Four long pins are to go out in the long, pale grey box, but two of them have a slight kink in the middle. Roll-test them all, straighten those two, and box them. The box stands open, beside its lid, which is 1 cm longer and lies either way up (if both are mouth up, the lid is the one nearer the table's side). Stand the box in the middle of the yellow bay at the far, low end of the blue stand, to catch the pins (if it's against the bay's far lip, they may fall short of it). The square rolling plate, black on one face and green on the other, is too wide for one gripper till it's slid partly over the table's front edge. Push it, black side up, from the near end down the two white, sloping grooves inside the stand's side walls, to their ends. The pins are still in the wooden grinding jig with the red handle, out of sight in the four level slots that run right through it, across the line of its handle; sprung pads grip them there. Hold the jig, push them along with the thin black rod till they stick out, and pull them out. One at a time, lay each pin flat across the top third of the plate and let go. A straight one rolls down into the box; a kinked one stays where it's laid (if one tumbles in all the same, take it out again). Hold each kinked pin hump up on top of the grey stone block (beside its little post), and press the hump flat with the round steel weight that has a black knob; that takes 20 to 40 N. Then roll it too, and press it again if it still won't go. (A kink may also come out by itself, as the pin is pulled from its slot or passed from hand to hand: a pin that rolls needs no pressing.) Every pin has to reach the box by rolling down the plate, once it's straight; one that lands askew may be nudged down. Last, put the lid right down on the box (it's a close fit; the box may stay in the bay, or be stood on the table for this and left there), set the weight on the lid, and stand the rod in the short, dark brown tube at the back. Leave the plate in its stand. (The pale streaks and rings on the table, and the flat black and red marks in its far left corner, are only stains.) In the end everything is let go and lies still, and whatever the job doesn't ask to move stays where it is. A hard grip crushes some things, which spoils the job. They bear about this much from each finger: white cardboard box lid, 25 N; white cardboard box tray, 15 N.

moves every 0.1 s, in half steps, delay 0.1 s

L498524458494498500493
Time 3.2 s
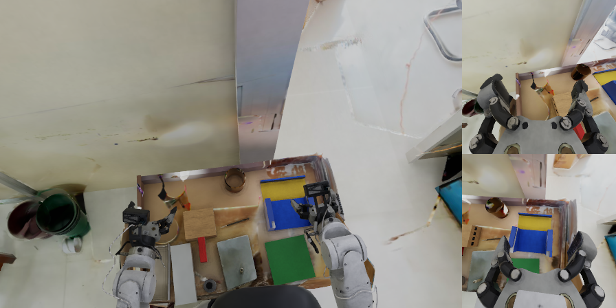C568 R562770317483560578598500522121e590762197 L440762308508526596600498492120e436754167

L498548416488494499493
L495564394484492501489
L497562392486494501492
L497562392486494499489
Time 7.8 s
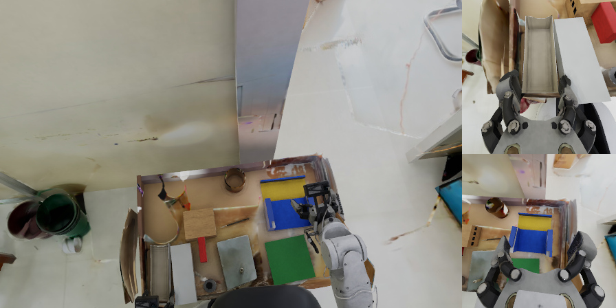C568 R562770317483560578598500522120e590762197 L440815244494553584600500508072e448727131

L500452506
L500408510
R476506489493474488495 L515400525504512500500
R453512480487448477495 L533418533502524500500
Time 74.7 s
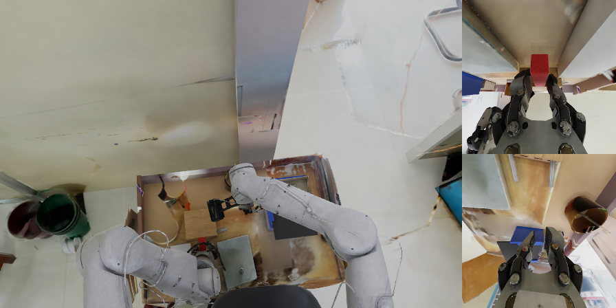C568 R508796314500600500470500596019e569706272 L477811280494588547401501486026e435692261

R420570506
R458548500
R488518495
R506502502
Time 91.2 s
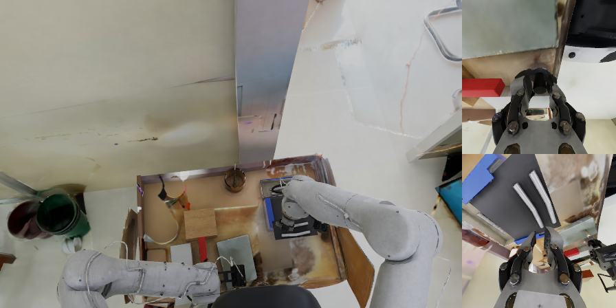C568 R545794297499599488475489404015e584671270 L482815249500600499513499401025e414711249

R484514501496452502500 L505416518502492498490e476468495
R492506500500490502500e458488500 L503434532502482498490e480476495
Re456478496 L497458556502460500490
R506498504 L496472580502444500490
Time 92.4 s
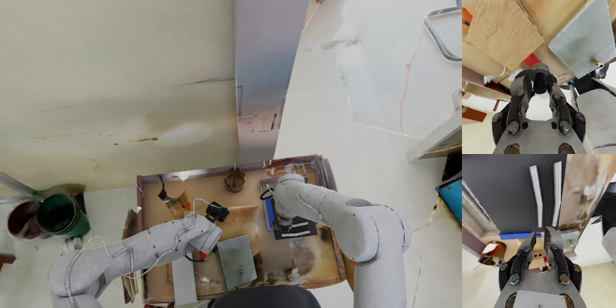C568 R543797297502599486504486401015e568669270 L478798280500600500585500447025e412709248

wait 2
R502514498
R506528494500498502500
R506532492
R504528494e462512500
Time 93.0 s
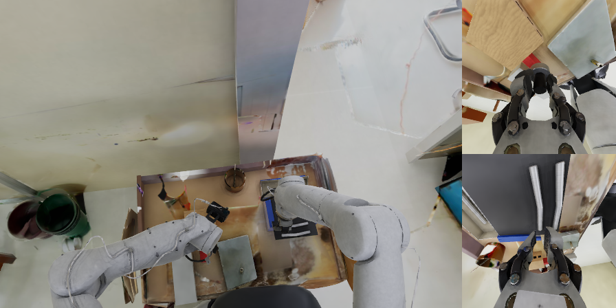C568 R543800296501599486505486401015e568670270 L478798280500600500585500447025e412709248

R500516500e462504498
R504504500
hold
hold
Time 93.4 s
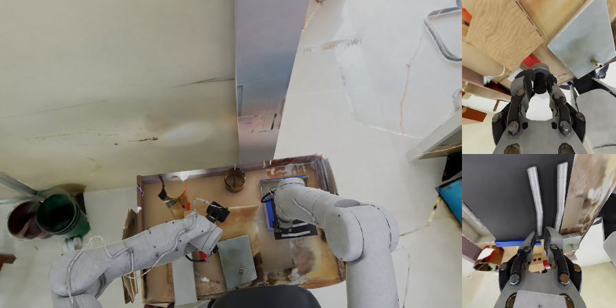C568 R544802296501599486505486401015e564671270 L478798280500600500585500447025e412709248

hold
R500500500500500500495
R500500500500500500495
R500500500500500500495
R500500500500500500495
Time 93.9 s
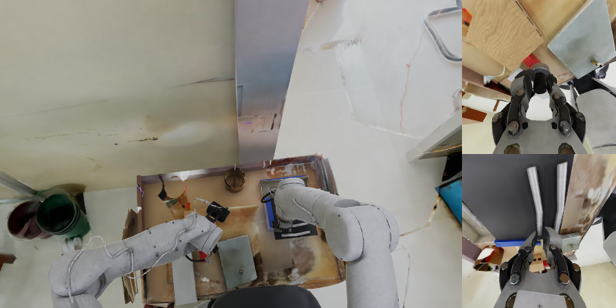C568 R544802296501599486505486401010e564671270 L478798280500600500585500447025e412709248

R500500500500500500495
R500500500500500500495
R500500500500500500495
R500500500500500500495
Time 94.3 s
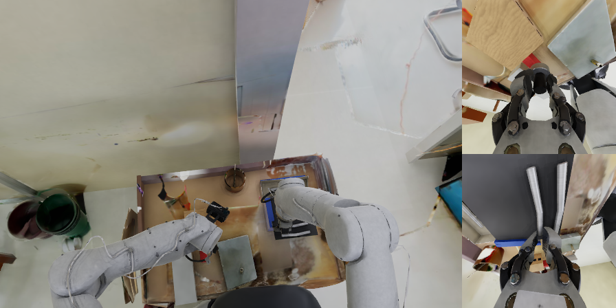C568 R544802296501599486505486401008e564670270 L478798280500600500585500447025e412709248

R502466490500516498507
R503430480502532498500
R501444488504538500500
R498476492504542500500
R501496486502562498500e506486494
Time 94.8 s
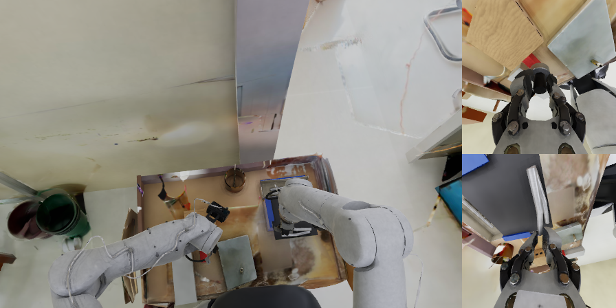C568 R544794293498599488482488402009e566662267 L478798280500600500585500447025e412709248

R501498484504580498500
R503500484504584498500
R501500480502584498500
R499498480502584498500
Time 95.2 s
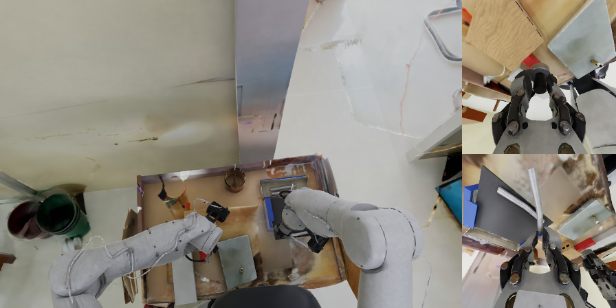C568 R544794291494600493430491429009e569660266 L478798280500600500585500447025e412709248

R497498482502584498500
R491498484502580502500
R485498483502572508500
R471500481505572524500e586524500
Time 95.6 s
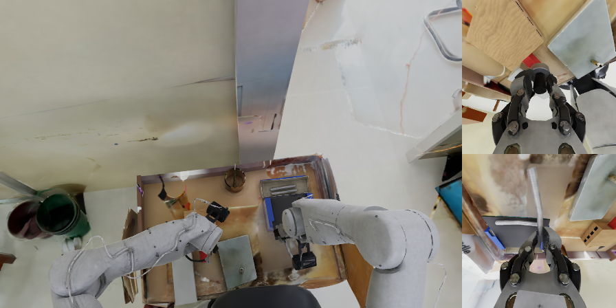C568 R543793287492600500402492482009e578660266 L478798280500600500585500447025e412709248

R457502480510574537500e608540497
R445502474512568551500
R435502471517562559500
R439506469517560559500
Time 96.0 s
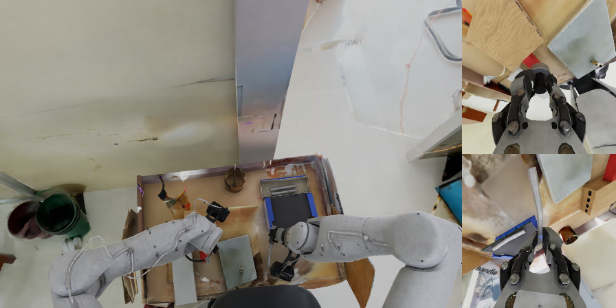C568 R533793286466592520412462529009e595669265 L478798280500600500585500447025e412709248

R441508465515558559500
R451524474516550555500
R459542476516540551500
R478580491522524545500e488664491
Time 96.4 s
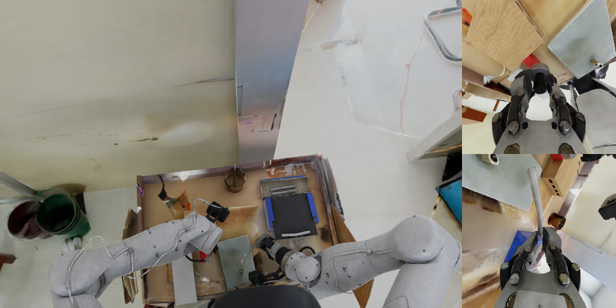C568 R521793283445566551454425547009e604692265 L478798280500600500585500447025e412709248

R490610500528510539500e485676469
R506608500517506519500
R506588498504502504500
R498538504e501540480
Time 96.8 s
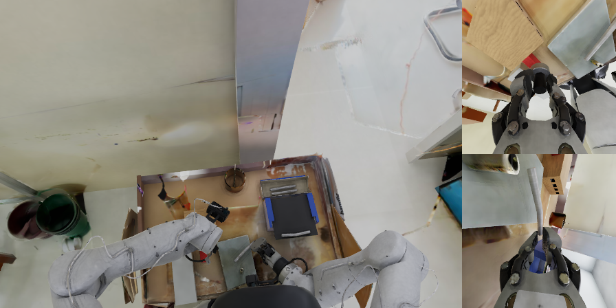C568 R519811284437543564476410537009e601719262 L478798280500600500585500447025e412709248

R500514502e511518484
hold
hold
hold
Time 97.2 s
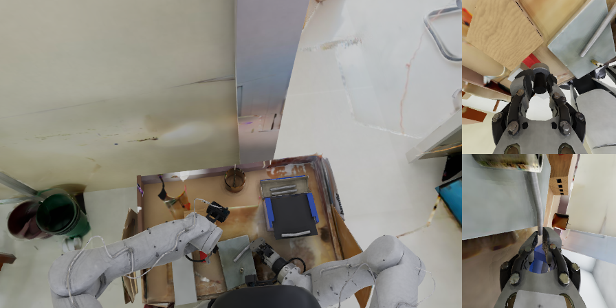C568 R519814284437543564476410537009e601723260 L478798280500600500585500447025e413709249

hold
R500502498 L540502504498514498490
R500506496 L578506508498526498490
R500504498 L598506508500530498490
Re517514483 L594508510500528500490
Re521514481 L588516496500522500490
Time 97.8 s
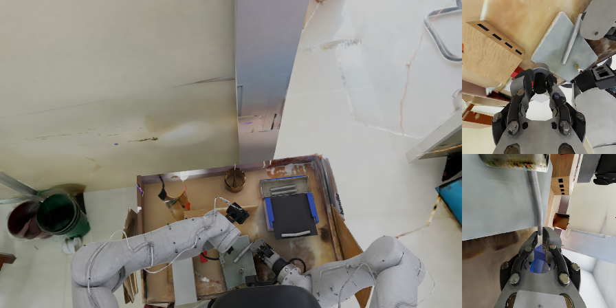C568 R519815284436543564476410536009e602723260 L494799281501600498574498433025e424711254

L581524480500516500490
L557530471500508500490
L537530474e538506506
Re511510488 L515528487e522502503
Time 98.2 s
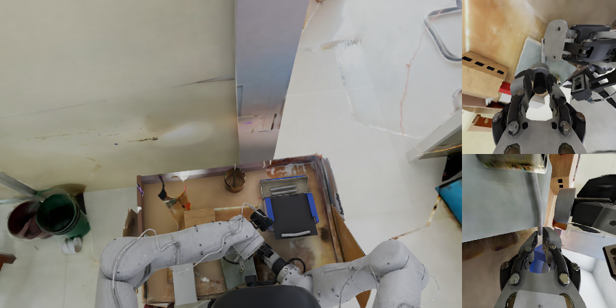C568 R519815284437543565476410537009e604725257 L509803277502600498568497426025e437714257

Re513510487 L502526498
L498520504
L498518498
R498500500504500498500 L498512500
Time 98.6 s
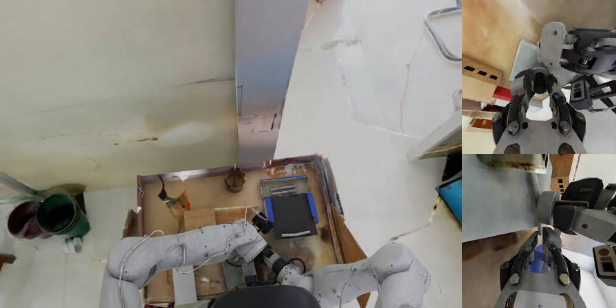C568 R519815284437543564476410537009e606726256 L510807276501600498568498427025e440715257

R498498500506500496500 L498512500
R494494500504500496500 L496514500
R492490502504500496500e504502496 L496514500
R490486502506498496500e504502496 L496516498
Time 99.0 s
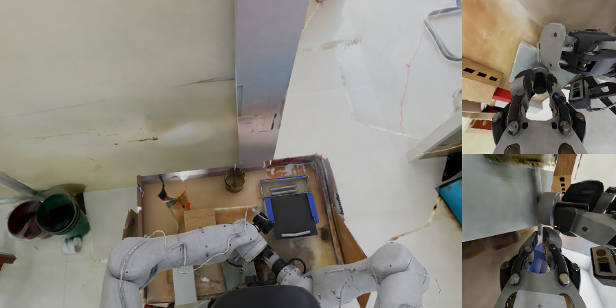C568 R519815284439543566473410534009e605726256 L511808276502600498568498426025e440715257

R488482501506500498500 L496516498
R486482501 L494516498
R482480503 L492514498
R482482503 L492514498e504496502
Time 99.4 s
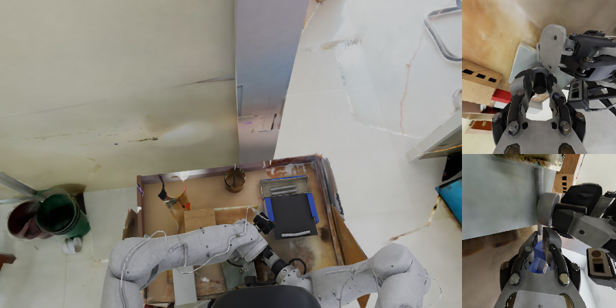C568 R520815284441544568470410532009e606727255 L511808276502600499568497426025e440715257

R484484501 L492514498e504494502
R488494499 L490514500
R494502498 L490514498
R494502498 L490514498
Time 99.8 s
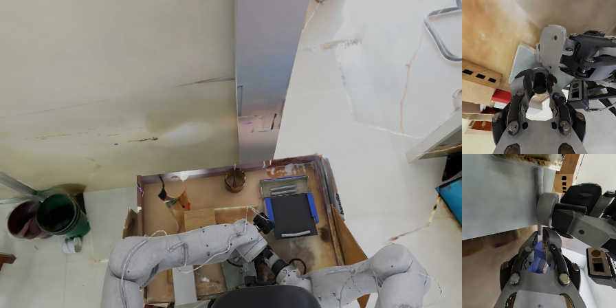C568 R520815284440543568471410532009e606727255 L511809276502600498568497427025e441714257

R492500498 L492512498
R492498498 L492512498
R492498498 L490514498
R492498498 L490514498
R492498498 L492512498
R494498498 L492512498
R494498498 L490514498
R492500498 L490514498
R492498498 L492512498
R492498496 L492512498
R494498498 L490514498
R494498498 L490514498
R492498498 L490490498
R492500498 L488468497
